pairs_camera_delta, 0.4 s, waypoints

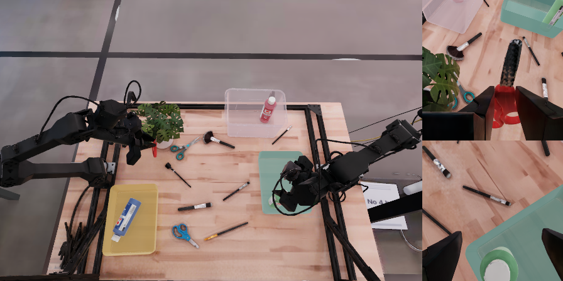R 229 143 852, -52 16 84, 50 -73 46, 67. L -198 7 859, 74 22 63, 25 79 -56, 18. Camera 1035, 0 -43 -90

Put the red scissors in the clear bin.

R: position x=-91 y=-66 z=+50 rotation rx=+0.9 ry=-27.5 rz=+0.6 grip=+11 | L: position x=+145 y=+19 z=+23 rotation rx=+9.8 ry=+21.1 rz=+3.2 grip=-18
